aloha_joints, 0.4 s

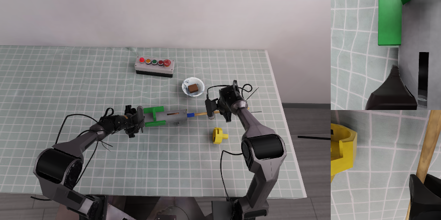R joints 10 112 -81 -12 55 -81, 410 -266 59, 15 -19 -97, 98 14 13, 11. L joints -20 100 -51 -23 17 88, 361 140 42, 40 -29 -87, -92 -14 -38, 58. Camera 7 4 917, 42 0 -91, 2 -100 0
[-0.355, 1.742, -0.893, -0.399, 0.295, 1.528, 0.58, 0.179, 1.963, -1.417, -0.201, 0.956, -1.407, 0.11]

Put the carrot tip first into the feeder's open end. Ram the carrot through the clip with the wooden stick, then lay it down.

[-0.354, 1.746, -0.902, -0.392, 0.311, 1.535, 0.44, 0.189, 2.008, -1.447, -0.208, 0.945, -1.388, 0.00]
